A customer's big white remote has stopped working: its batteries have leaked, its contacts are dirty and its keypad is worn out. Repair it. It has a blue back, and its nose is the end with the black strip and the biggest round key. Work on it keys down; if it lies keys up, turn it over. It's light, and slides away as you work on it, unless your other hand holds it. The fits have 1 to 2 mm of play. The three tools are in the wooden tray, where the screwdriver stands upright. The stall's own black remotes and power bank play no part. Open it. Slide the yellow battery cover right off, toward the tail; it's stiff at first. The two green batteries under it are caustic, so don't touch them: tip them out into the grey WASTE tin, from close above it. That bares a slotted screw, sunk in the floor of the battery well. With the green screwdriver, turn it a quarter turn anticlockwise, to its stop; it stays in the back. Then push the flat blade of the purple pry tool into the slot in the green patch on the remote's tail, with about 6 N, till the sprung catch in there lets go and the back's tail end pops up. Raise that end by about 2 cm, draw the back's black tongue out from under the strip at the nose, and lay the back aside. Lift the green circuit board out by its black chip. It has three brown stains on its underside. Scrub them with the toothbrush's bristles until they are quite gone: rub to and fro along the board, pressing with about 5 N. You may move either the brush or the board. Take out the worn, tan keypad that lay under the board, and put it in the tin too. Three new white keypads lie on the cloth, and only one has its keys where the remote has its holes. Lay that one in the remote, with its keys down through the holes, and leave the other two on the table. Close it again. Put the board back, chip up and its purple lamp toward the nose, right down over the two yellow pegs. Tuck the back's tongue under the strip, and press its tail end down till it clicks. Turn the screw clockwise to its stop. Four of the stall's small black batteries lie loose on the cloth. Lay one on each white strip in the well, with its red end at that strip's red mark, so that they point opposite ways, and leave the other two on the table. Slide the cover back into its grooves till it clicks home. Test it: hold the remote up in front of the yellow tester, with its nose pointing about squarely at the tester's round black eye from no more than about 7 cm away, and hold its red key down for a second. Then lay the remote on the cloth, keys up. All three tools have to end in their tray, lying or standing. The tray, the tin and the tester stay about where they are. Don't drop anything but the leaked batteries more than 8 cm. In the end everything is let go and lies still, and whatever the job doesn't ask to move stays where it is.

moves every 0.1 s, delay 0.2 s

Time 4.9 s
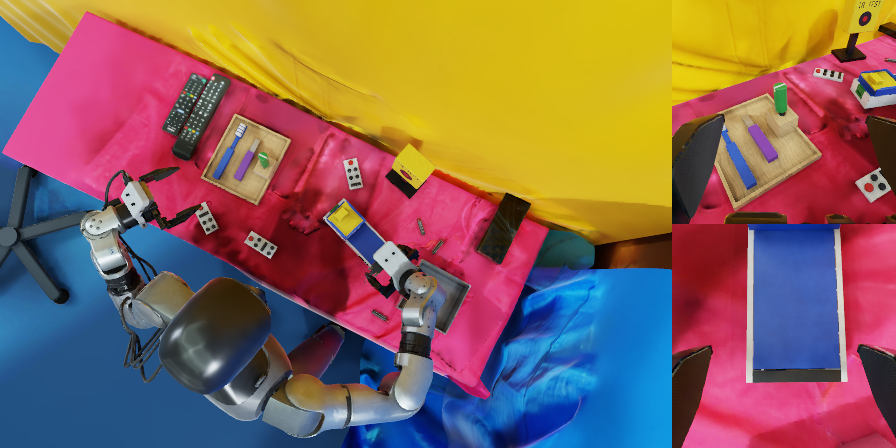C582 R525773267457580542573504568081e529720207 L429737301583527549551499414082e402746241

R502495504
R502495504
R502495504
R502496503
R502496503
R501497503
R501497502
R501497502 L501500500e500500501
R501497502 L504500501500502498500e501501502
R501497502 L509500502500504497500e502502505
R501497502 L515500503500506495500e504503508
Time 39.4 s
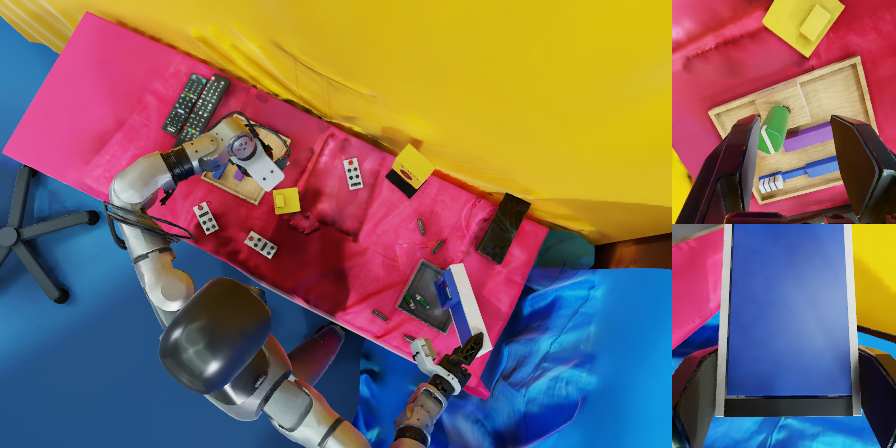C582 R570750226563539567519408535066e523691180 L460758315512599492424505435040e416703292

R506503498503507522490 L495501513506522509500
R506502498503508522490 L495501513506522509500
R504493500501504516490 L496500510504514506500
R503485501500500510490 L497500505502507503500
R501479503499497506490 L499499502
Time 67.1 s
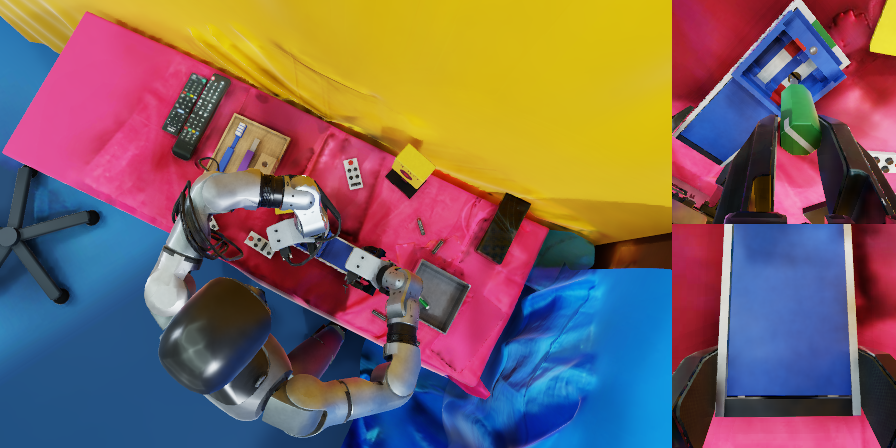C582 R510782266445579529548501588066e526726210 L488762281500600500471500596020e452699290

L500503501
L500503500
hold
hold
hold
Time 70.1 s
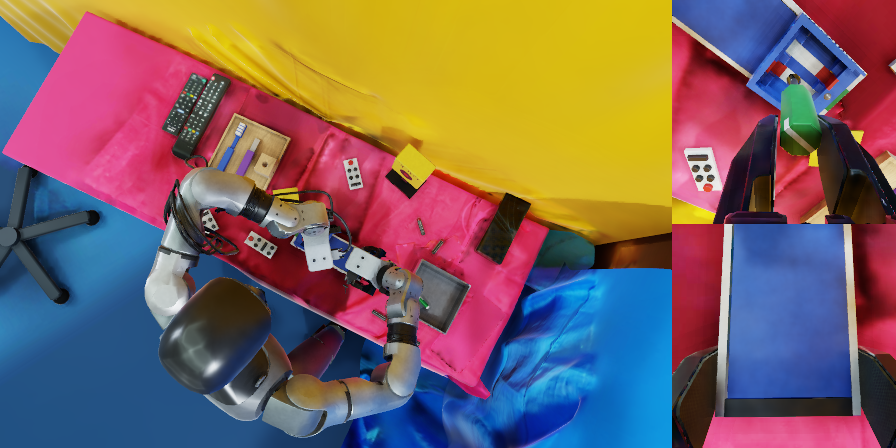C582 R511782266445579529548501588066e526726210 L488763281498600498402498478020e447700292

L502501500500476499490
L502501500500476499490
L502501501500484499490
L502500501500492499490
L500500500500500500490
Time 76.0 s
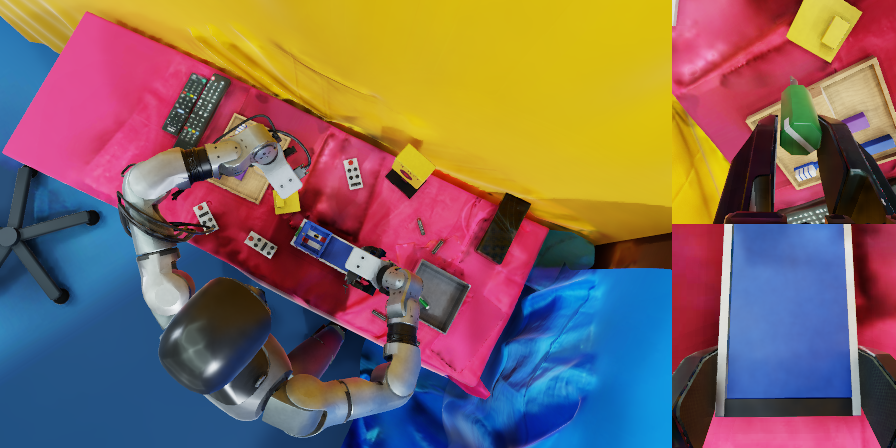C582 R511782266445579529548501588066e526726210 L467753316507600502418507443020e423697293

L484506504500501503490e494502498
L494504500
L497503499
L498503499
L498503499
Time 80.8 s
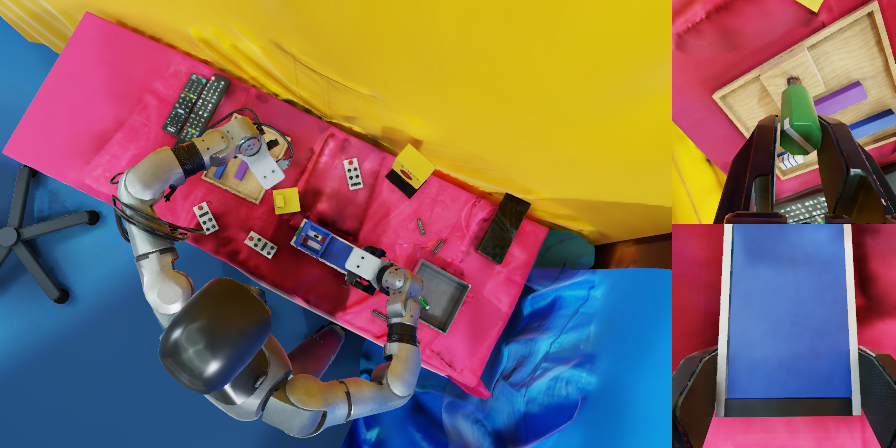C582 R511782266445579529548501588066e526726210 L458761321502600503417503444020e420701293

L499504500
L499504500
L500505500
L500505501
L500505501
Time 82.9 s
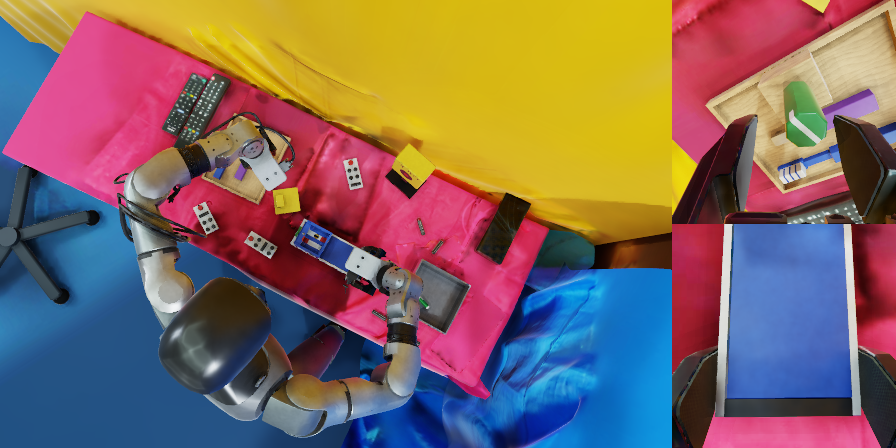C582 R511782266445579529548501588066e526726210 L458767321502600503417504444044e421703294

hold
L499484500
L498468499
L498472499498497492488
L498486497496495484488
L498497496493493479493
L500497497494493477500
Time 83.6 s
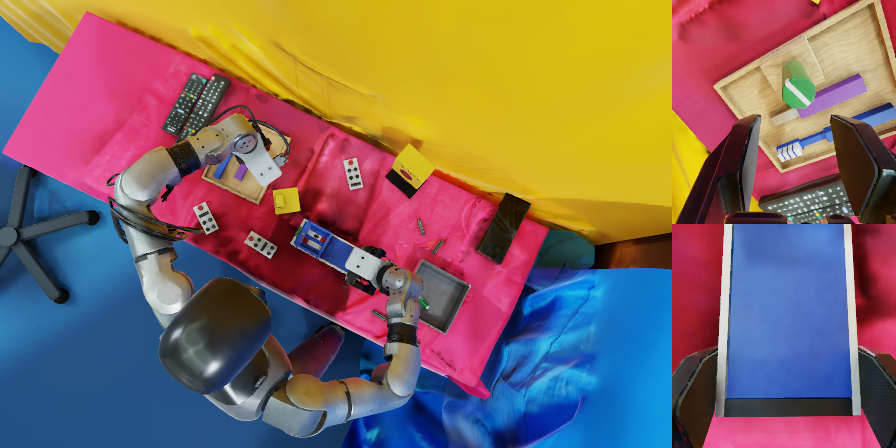C582 R511782266445579529548501588066e526726210 L456759322506600503419507441037e418700292

L501496497494493477500
L499495500494491477500
L500495500494491477500
L499495501494490477500
L498494501494488477500
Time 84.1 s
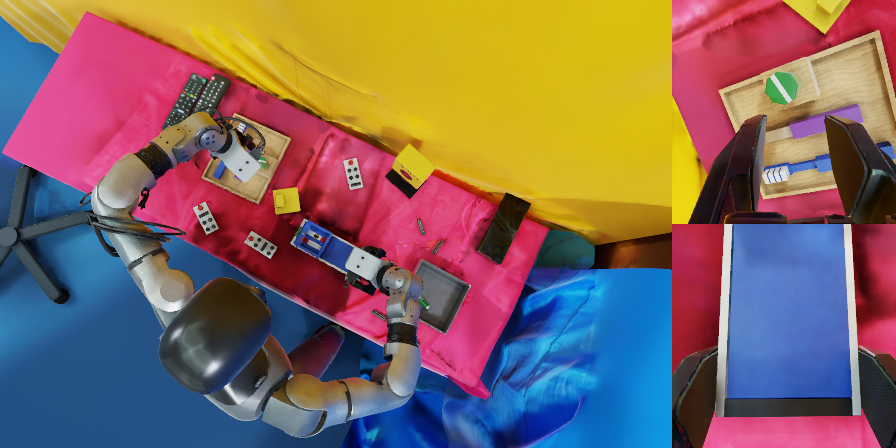C582 R511782266445579529548501588066e526726210 L454760320536593496432523431033e409701289

L498494501493487478500
L497495502493486479500
L496495503493485480500
L494495504493483482500
L494495504492482484500
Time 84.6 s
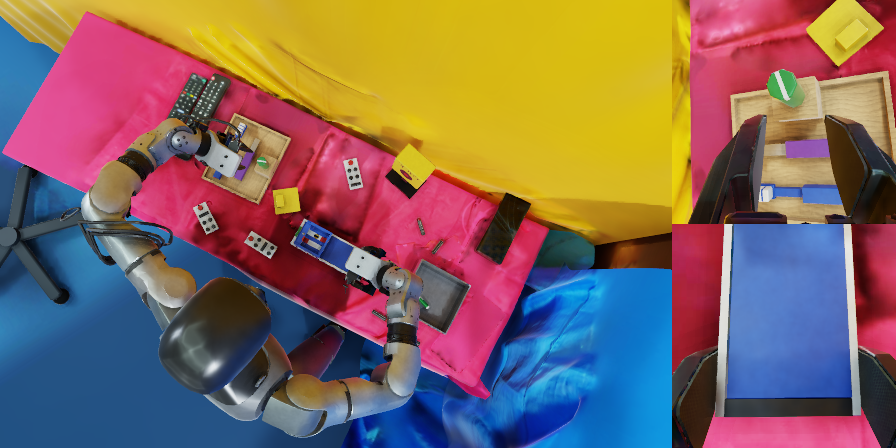C582 R511782266445579529548501588066e526726210 L452759320563578495454532417033e404702286

L495497504492480485500
L495499502491480486500
L496500502491479488500
L496502503491479489500
L495504503491478491500
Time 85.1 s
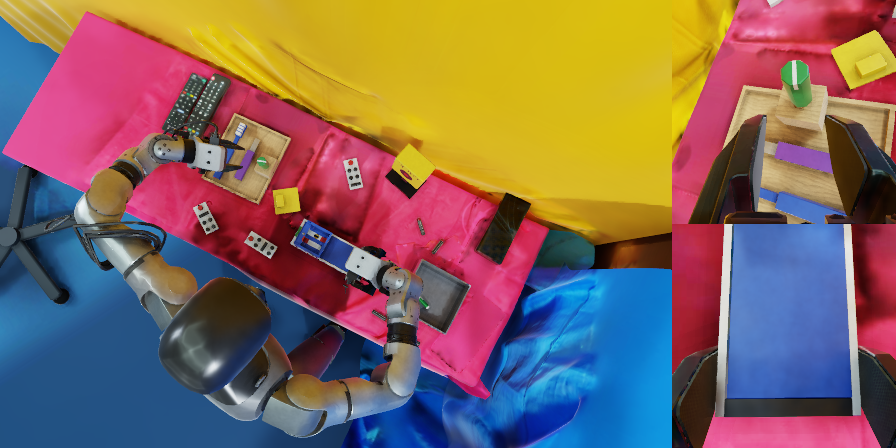C582 R511782266445579529548501588066e526726210 L450759320579561508489527405033e401703283

L494507502490477492500
L495507502490477494500
L495509501489477495500
L494510501489476496500
L493511501490476497500
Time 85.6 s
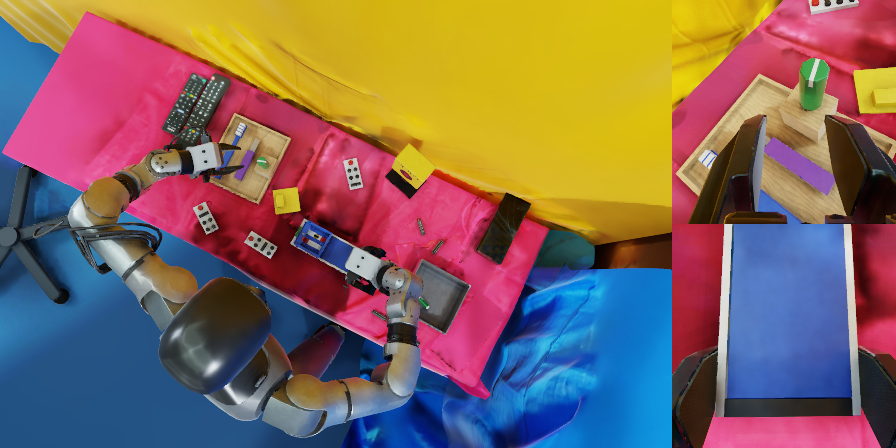C582 R511782266445579529548501588066e526726210 L449760321580554525519516403033e399702282

L493512501490476499500
L493512500490477500500
L494510499493484501500
L495508499494485502500
L495508500494485502500
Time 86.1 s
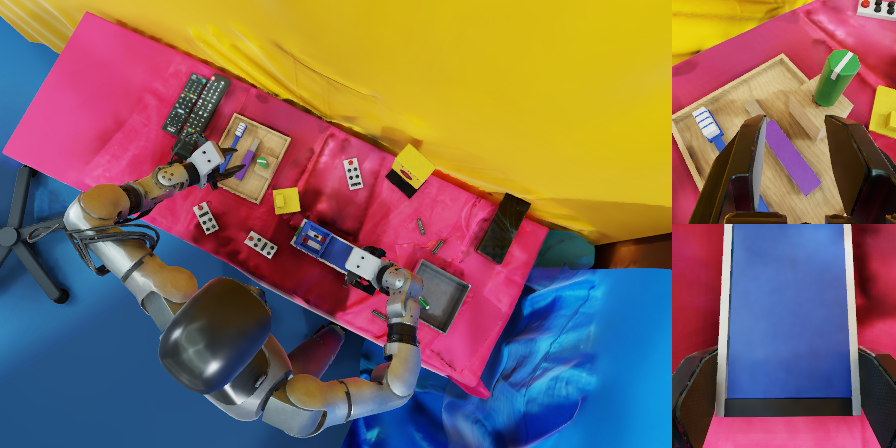C582 R511782266445579529548501588066e526726210 L448764322571555543550503413033e398701281

L495508499493485502500
L496507499494486502500
L497507499495486503500
L496506500495486503500
L497506499496489502500
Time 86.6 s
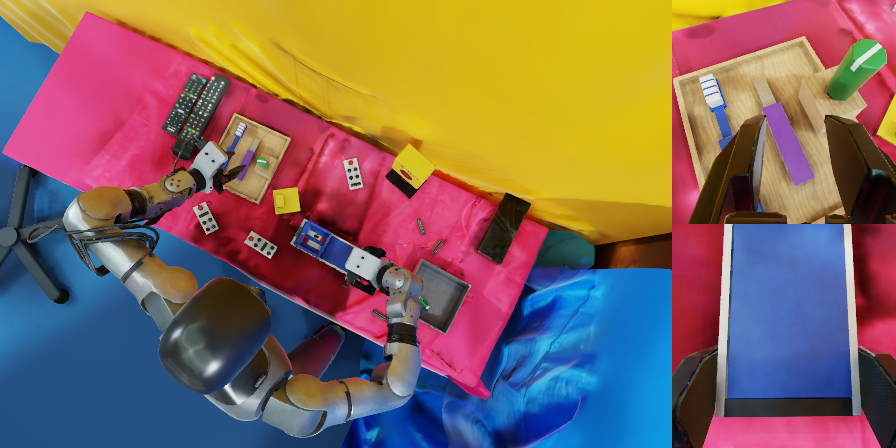C582 R511782266445579529548501588066e526726210 L447767323558561553568499427033e398701281

L498506498495490502500
L499506498495489502500
L499507498494487503500
L500507497495490502500
L499506498495490503500
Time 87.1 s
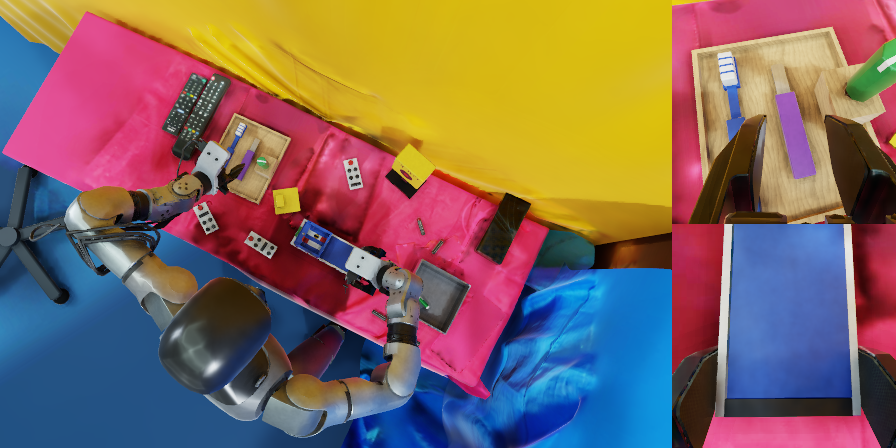C582 R511782266445579529548501588066e526726210 L445768323547566559579498439033e399701281

L498506498495489503500
L499507498495487503500
L499506497496490502500
L500504497497494501500
L500501498
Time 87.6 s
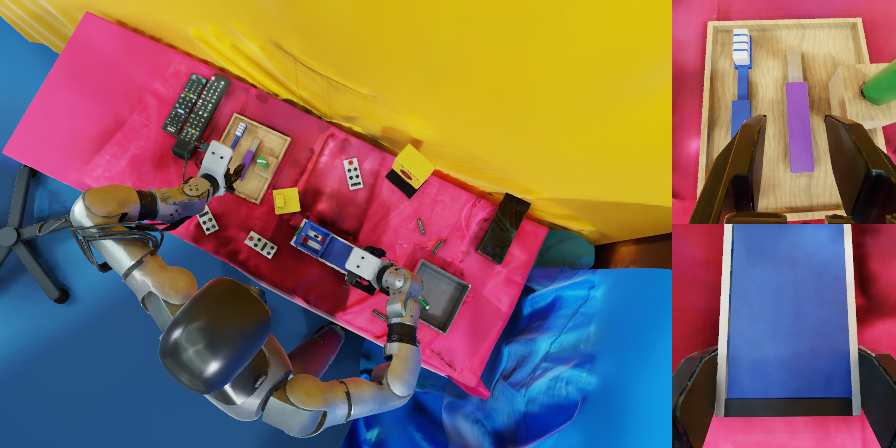C582 R511782266445579529548501588066e526726210 L445771323534571562588499453033e400702283

L502501498
L502501498
L502501498
L502501498
L502501498
L502501498
L502501498
L501501499
hold
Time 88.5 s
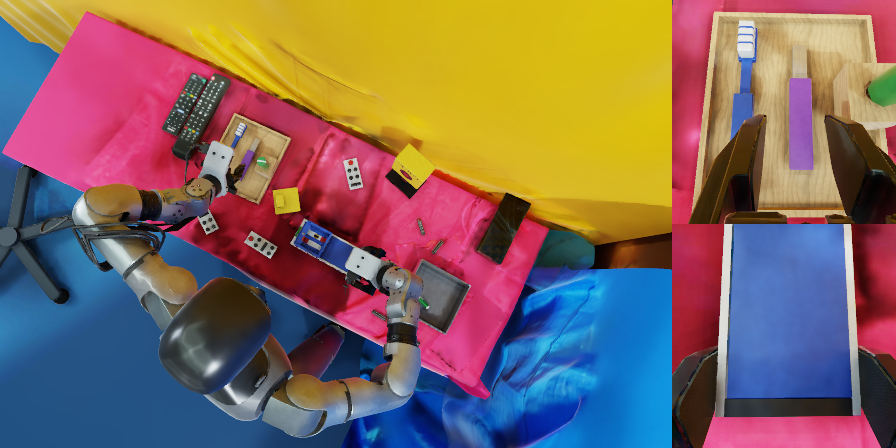C582 R511782266445579529548501588066e526726210 L444771323531572562590498457033e401703283

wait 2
L502504501
L503508503
L503510505
L501509506501498501500
L500509505
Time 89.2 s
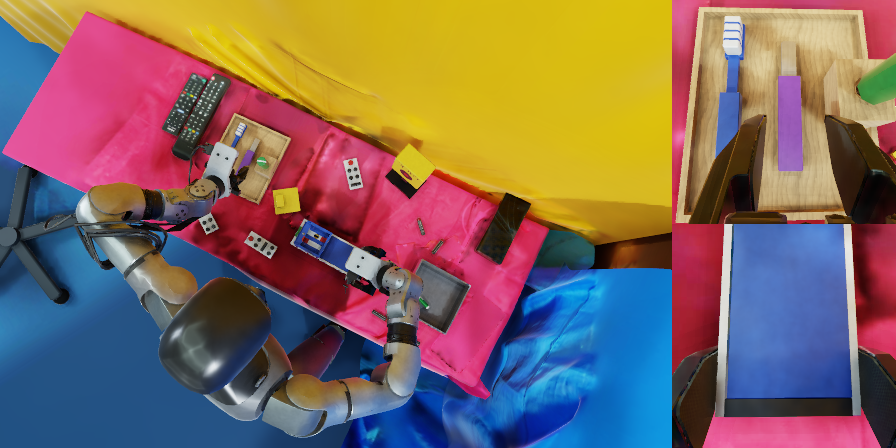C582 R511782266445579529548501588066e526726210 L446773323532573561590497456033e402704284

L499509504
L497509504501498501500
L498508504
L499507504
L497506503
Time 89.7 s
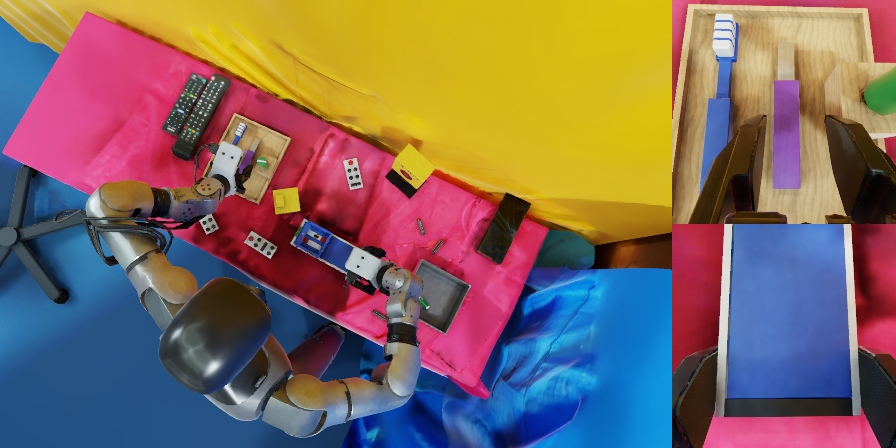C582 R511782266445579529548501588066e526726210 L448776324532572562590498457033e404707286

L497506502
L497506501
L497507502
L497507501e498508498
L498507501e497509498
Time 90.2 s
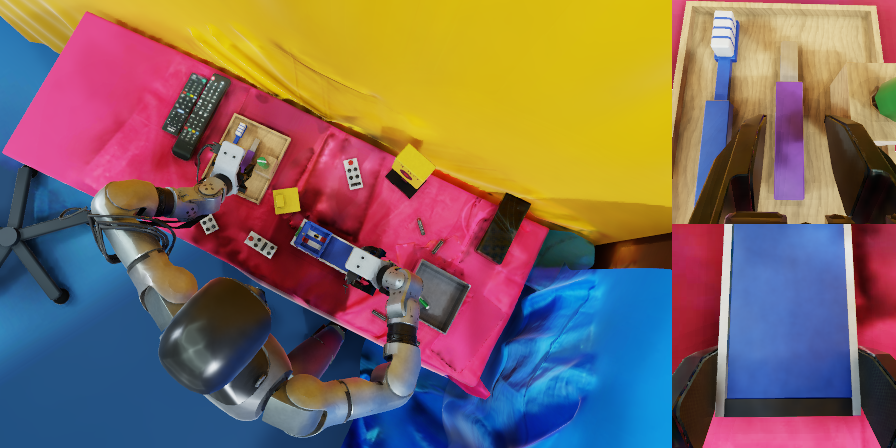C582 R511782266445579529548501588066e526726210 L448778325531572562590498457033e405710287

L501503503
L505500506
L501502504
L500503502
L499504501
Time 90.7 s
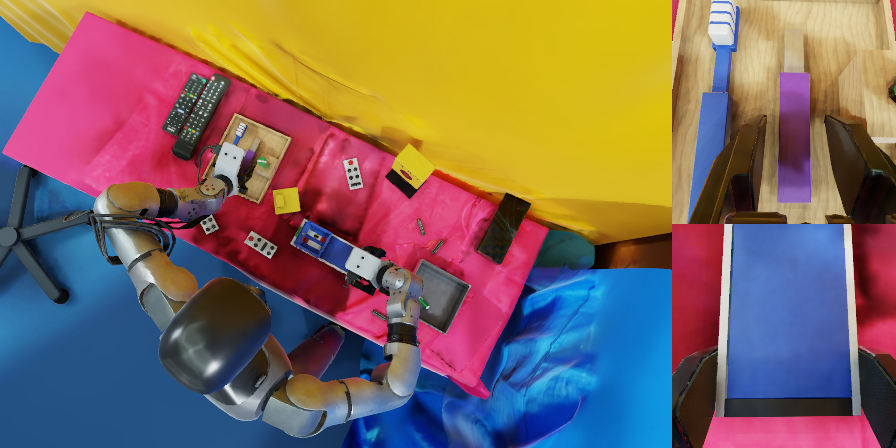C582 R511782266445579529548501588066e526726210 L448781326530572562591498458033e405712286

L499503501
hold
hold
hold
L499500501501500500468
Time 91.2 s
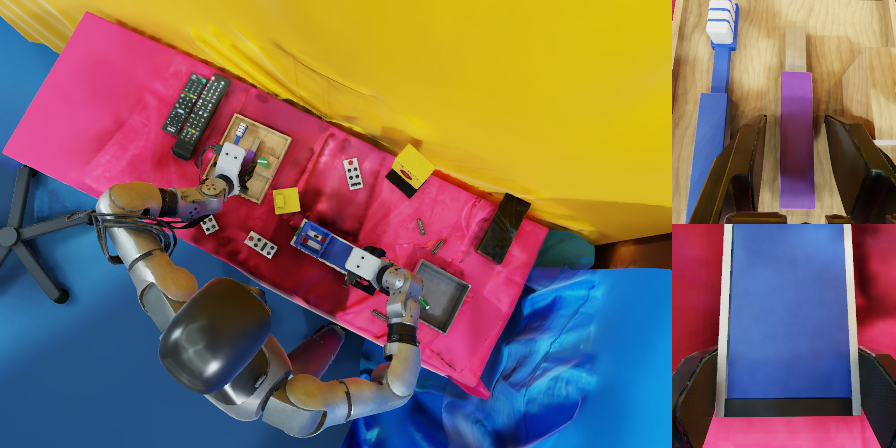C582 R511782266445579529548501588066e526726210 L448782326530572562591498458033e405713287

L499500500500500500468
L499500500500500500482
L499500500500500500484
L499500500500499500484
L499500500500499500484
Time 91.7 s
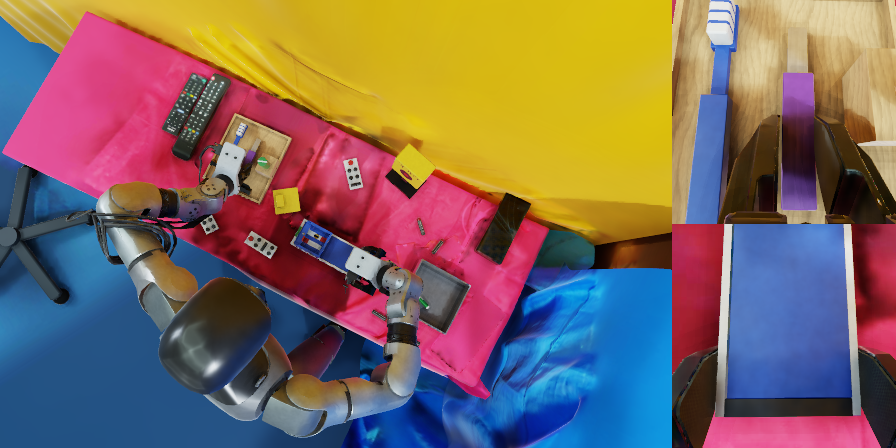C582 R511782266445579529548501588066e526726210 L448782326530572562591498458018e405712286

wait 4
L499485500
L500469500
L501458499
L503457497
L502474496
L503489496
L503499497
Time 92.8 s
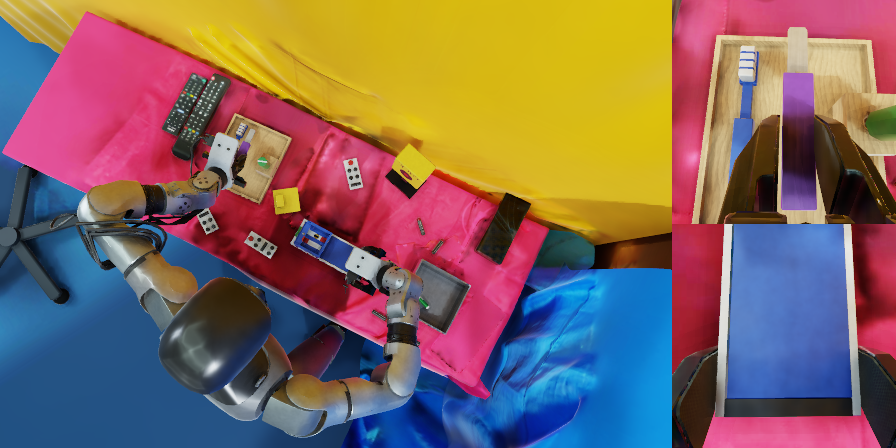C582 R511782266445579529548501588066e526726210 L447768327529571564591499460018e402704284

L502498499
L502498500
L501498500
L501498501
L501498501
L501498501
L501498501
L501498501
L501498501
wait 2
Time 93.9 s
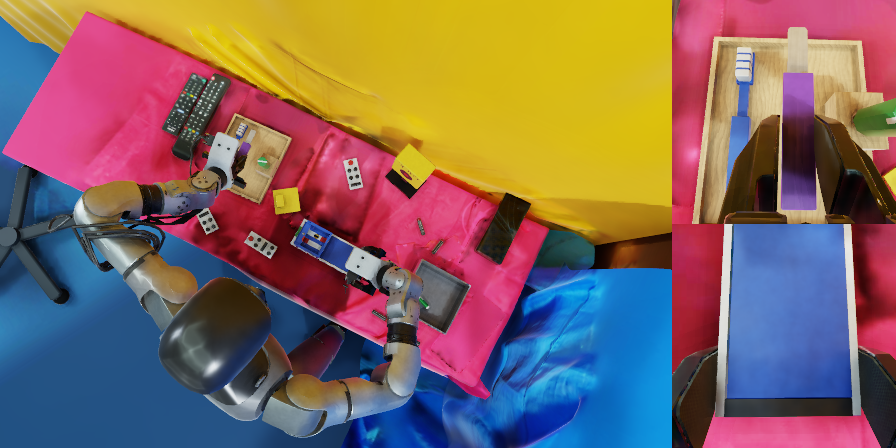C582 R511782266445579529548501588066e526726210 L448767326530572563591498459018e401702283

hold
L501475500503508498490
L501452500505515495490
L502439497506521494490
L507443492505524494490
L509464488504525495490
L509484486504525496490
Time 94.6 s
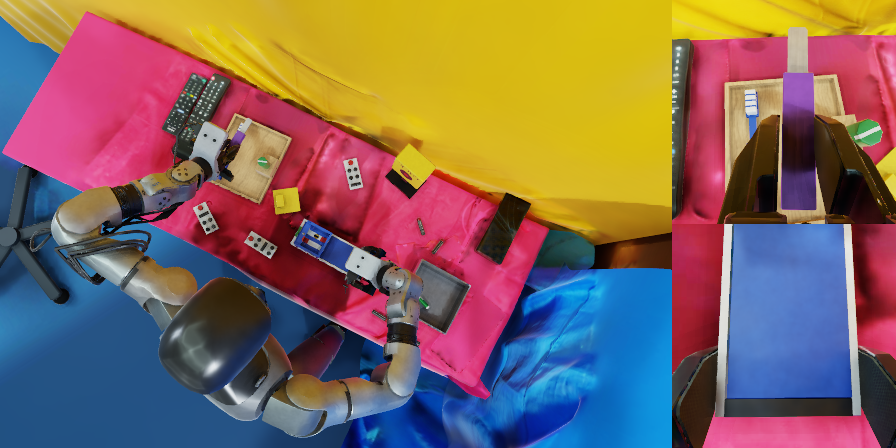C582 R511782266445579529548501588066e526726210 L447750328543565562584497445018e396694276

L509502486503522497490
L504509489504517498490
L504513489503515498490
L504515488503515498490
L504515489503515498490
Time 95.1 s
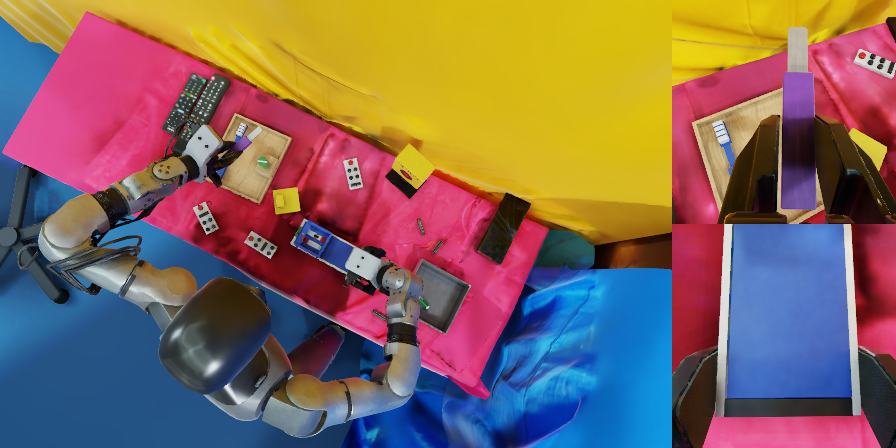C582 R511782266445579529548501588066e526726210 L451744322566558548561496421018e394691271

L504515489503515499490
L502512492502511499490
L501512492502510500490
L502513490502511500490
L503515488502513500490
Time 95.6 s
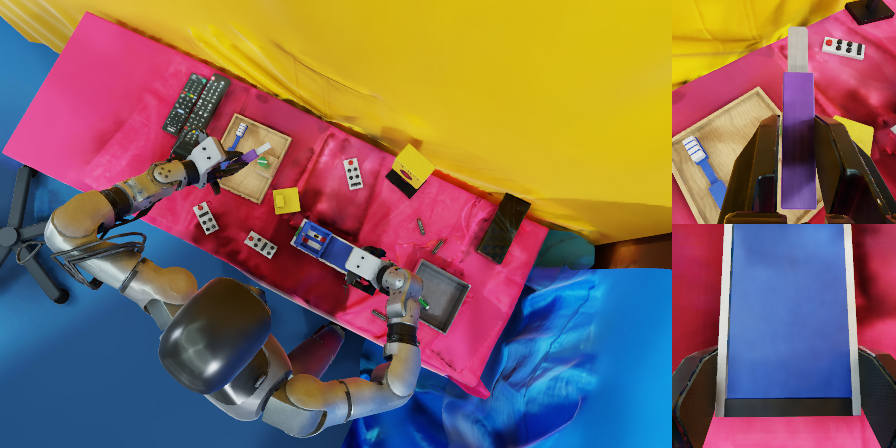C582 R511782266445579529548501588066e526726210 L454749318576554536544498410018e395693274

L502513490502511500490
L502513491501511501490
L502514490501511501490
L502516488501512502490
L501514489501511502490
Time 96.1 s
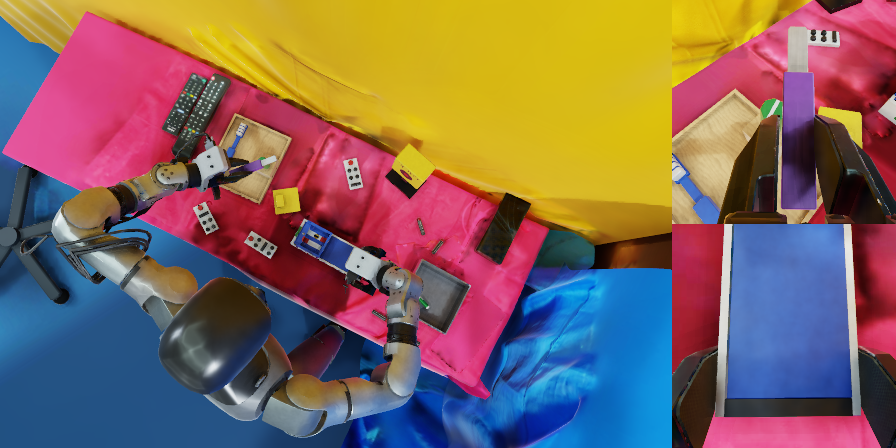C582 R511782266445579529548501588066e526726210 L456753314582552524528500404018e397696277

L501514489501511502490
L502515489501512502490
L502516487501513502490
L501514489501511503490
L501515489501511503490
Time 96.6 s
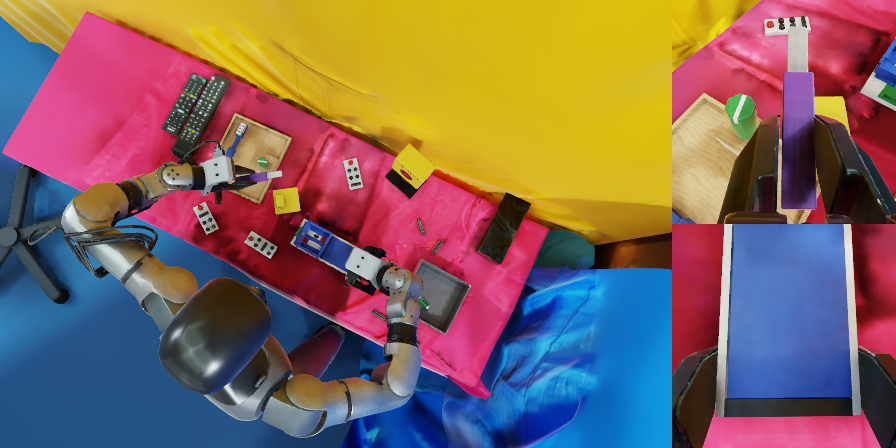C582 R511782266445579529548501588066e526726210 L458758309584553511511503401018e398700280

L501516488501511504490
L502516487500512504490
L501515488500511504490
L501515488500511504490
L502515488500511505490
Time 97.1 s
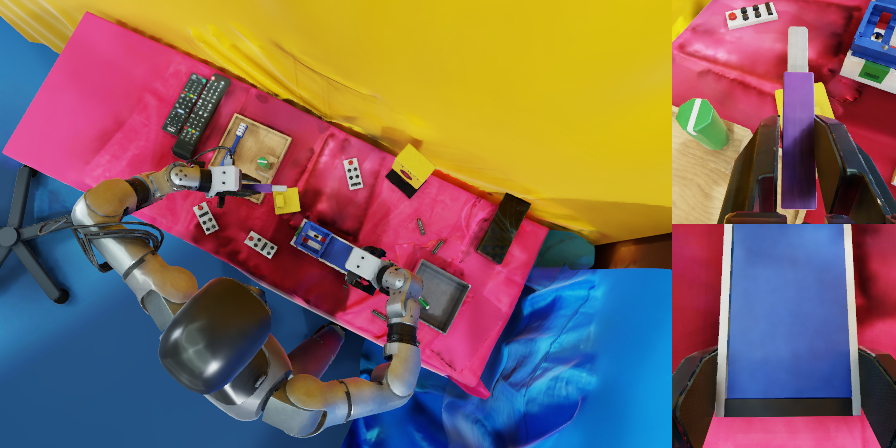C582 R511782266445579529548501588066e526726210 L459764304583556498493506400018e400703283

L502516487500511505490
L502516488500511506490
L500511492500507504490
L500510493500506504490
L501510492500506504490
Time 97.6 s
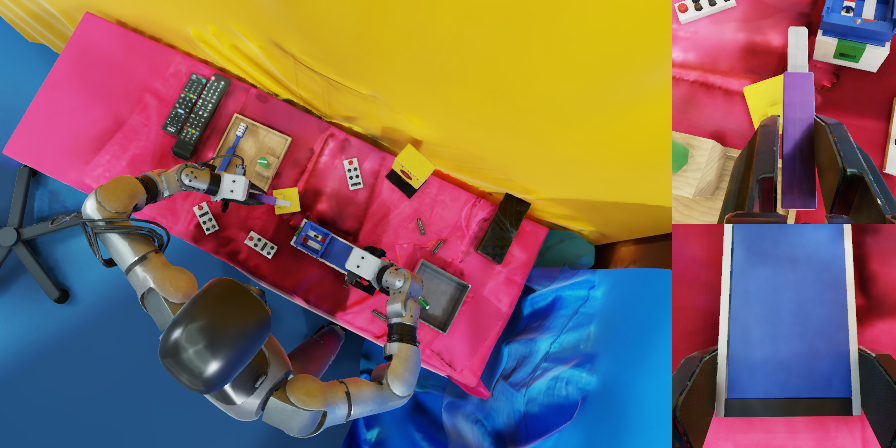C582 R511782266445579529548501588066e526726210 L461770299577562484476506403018e403707285

L502512491499507505490
L501511491499507505490
L500511492499506505490
L500510493500506504490
L500509494500505504490
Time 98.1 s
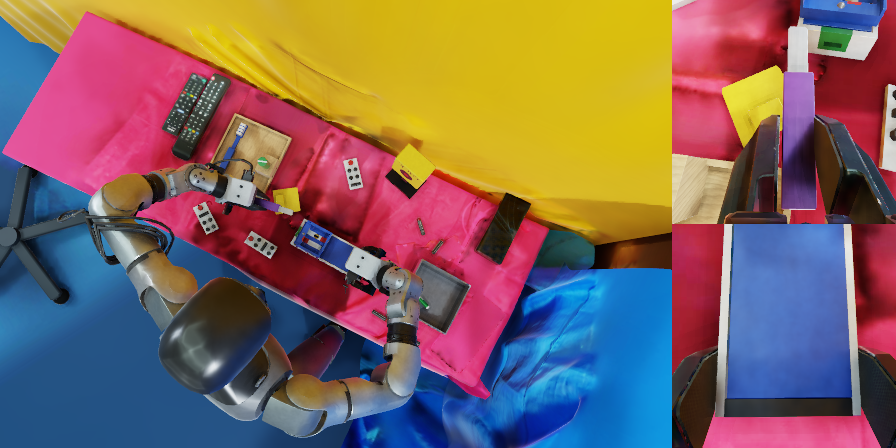C582 R511782266445579529548501588066e526726210 L462773297573565479468504405018e405708286

L500508494500504503490
L500507494499504503490
L500507494499504503490
L500507495499504503490
L500506495499504503490
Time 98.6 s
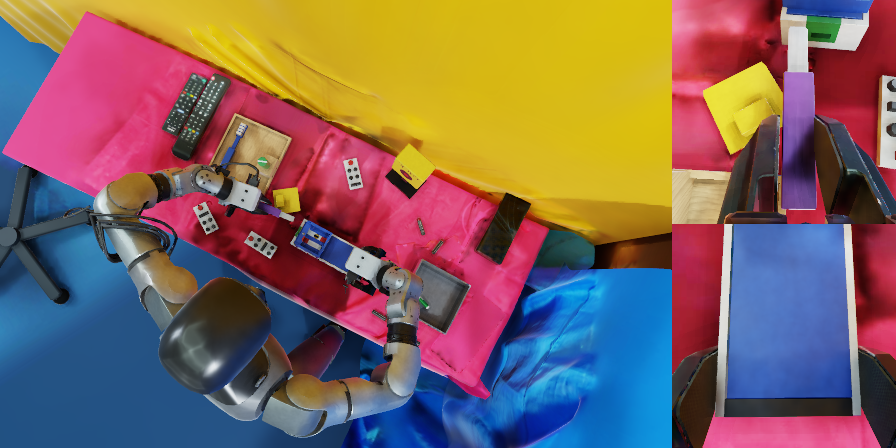C582 R511782266445579529548501588066e526726210 L462775295569568474462504408018e406710287

L500506494499504503490
L500506494500503503490
L500507494500503503490
L500506494499503502490
L501506494499504502490
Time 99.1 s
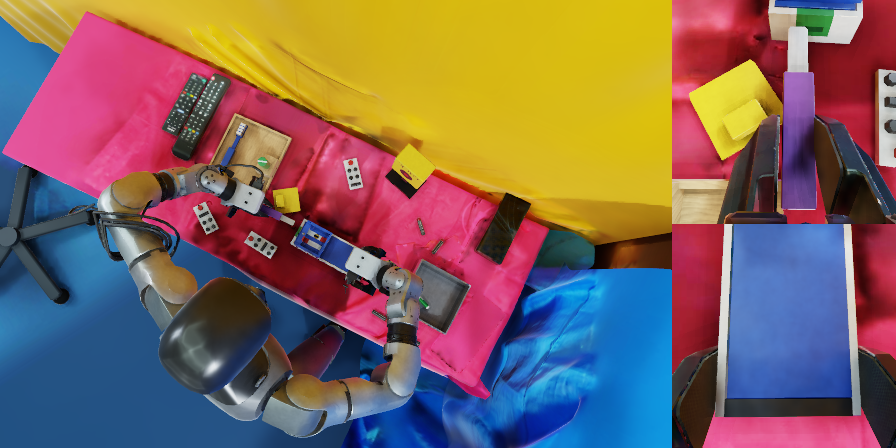C582 R511782266445579529548501588066e526726210 L462777294565571471457502410018e408710288

L500505495499503502490e507500504
L500505495499503502490
L499506494499503503490
L499506495498502502490
L500504497
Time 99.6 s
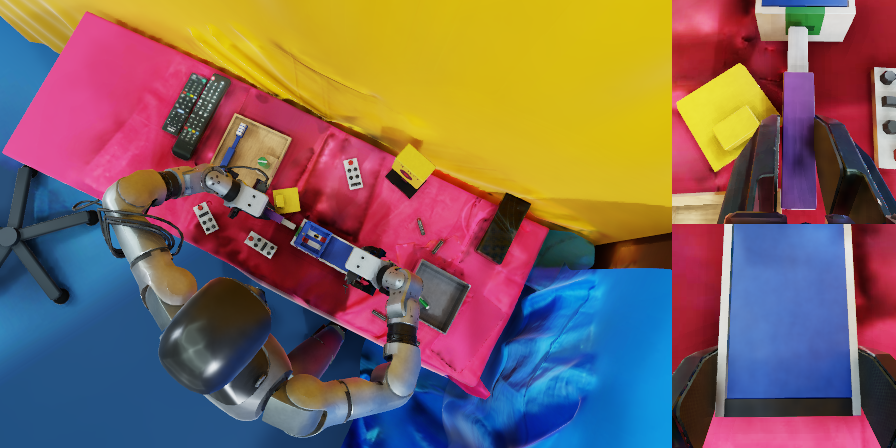C582 R511782266445579529548501588066e526726210 L463779292562572468453501412018e409710289

L499503498
L499502497
L499502497
L499502497
L499502497
L499502497
L499502497
L499502497
L499501498
L499501498
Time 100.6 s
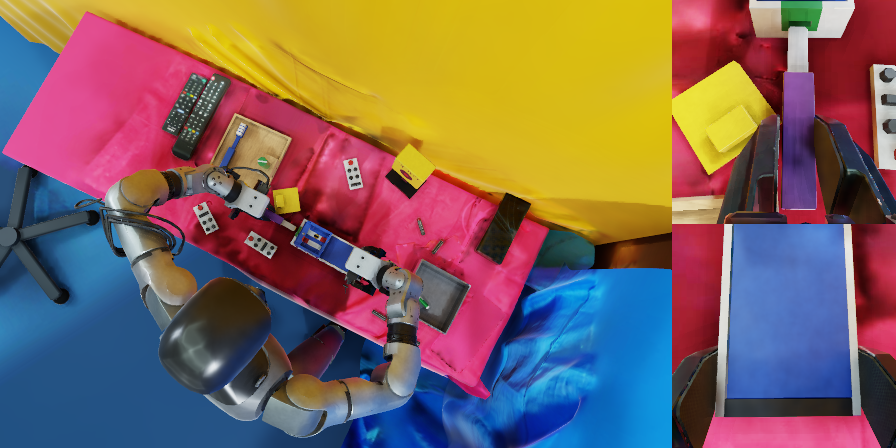C582 R511782266445579529548501588066e526726210 L463780292561572467452501412018e410711290

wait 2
L503501499
L505502499
L506502499
L505501500
L504500500
L505499500
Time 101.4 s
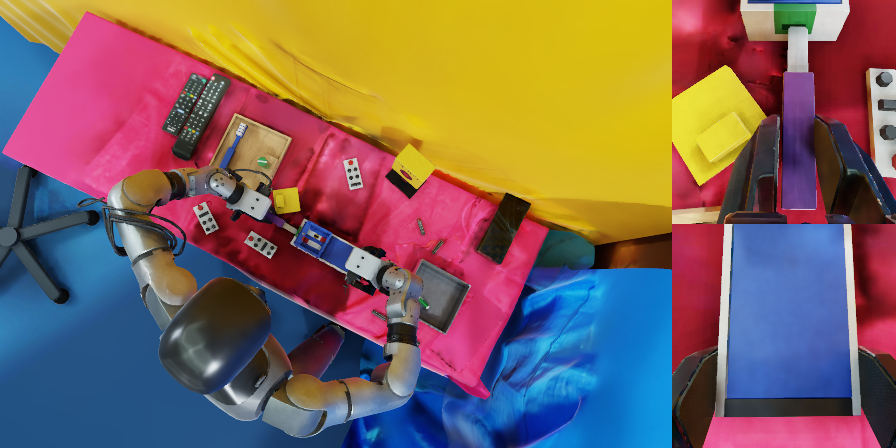C582 R511782266445579529548501588066e526726210 L464781290560573466451499413018e411712290

L505499501
L505500500
L504500500
L503500501
L503500501
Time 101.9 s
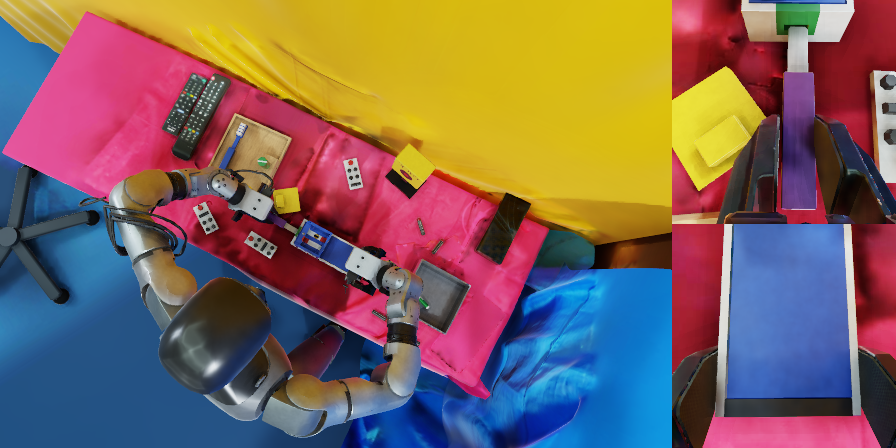C582 R511782266445579529548501588066e526726210 L465781290560573466451499413018e412712290

L503501501
L504500500
L504498499
L506498498
L506497499
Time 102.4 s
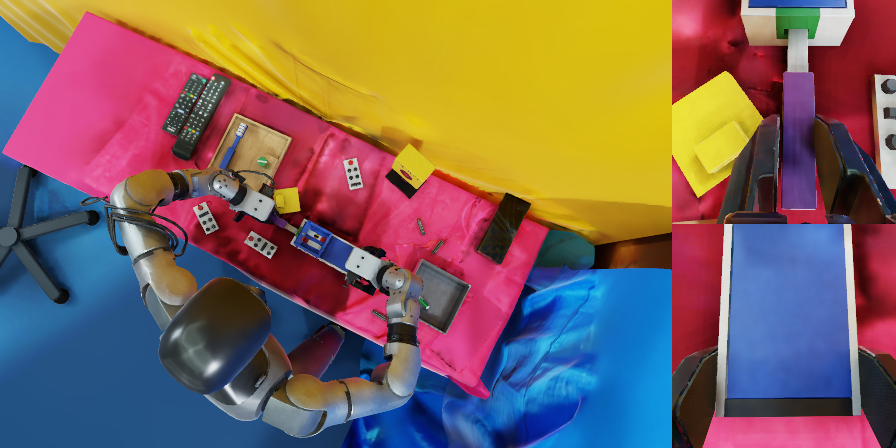C582 R511782266446579529548501588066e526726210 L465781290560572466451499413018e412712290

L506497499
L507497498
L509496498
L509496498
L510496497
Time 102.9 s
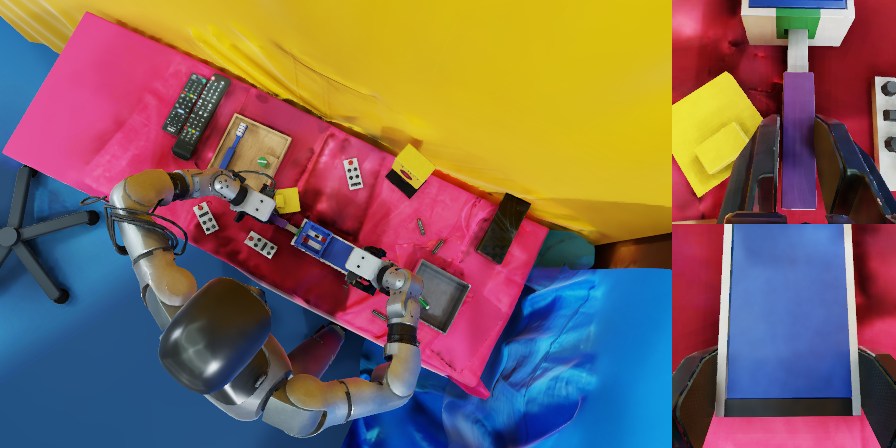C582 R511782266446579529548500588066e526726210 L466781290559574466451499413018e412712290

L510495496
L510495496
R498500501 L511494495
R498500501 L512494495
R498500501 L512494495500501497490
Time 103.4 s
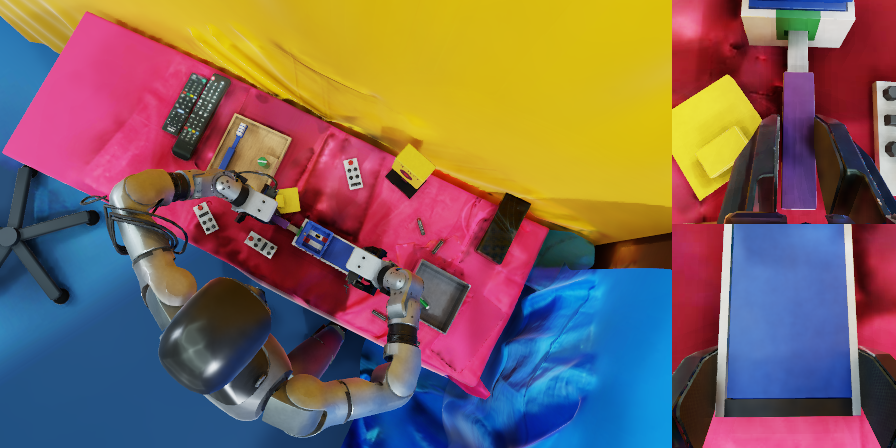C582 R511782265446579529548500588066e526726210 L466781289558574467452499412018e412711290

R498500501 L510494497
R498500501 L509493497
R498500501 L509493497
R498500501 L509493498
R498500501 L508494499500501497490
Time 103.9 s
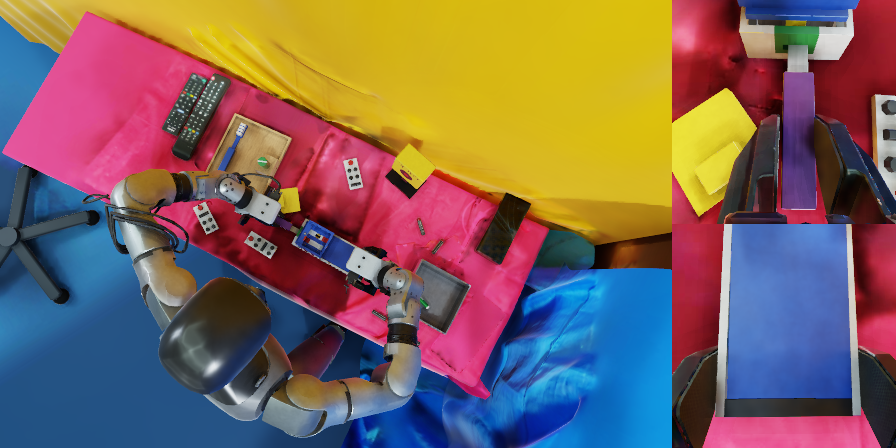C582 R511782265446579529548501588066e526726210 L468780288558574467452499412018e413711291

R498500501 L508494499500501497490
R498500501 L508494499500501497490
R498500501 L507494499500501497490
R498500501 L507494499500501497490
R498500501 L507494499500501497490
R498500501 L507494499500501497490
R498500501 L507494499500501497490
R498500501 L507494499500501497490
R498500501 L507494499500501497490
R498500501 L502497502
R497500501 L496500504
R497500501 L492503507
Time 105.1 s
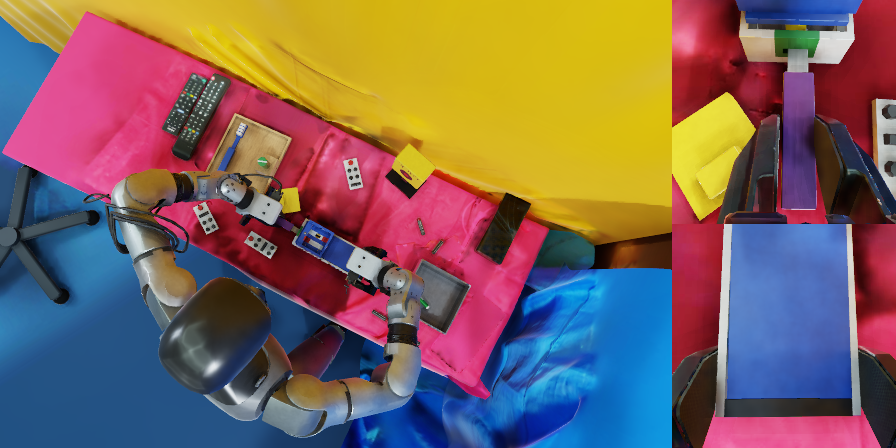C582 R511782266446579529549501587066e526726210 L469780288558574467452499412018e413711291

R498500501 L488506508
L486506509
L484505510
L482505510501499502490
L480505511501498503490
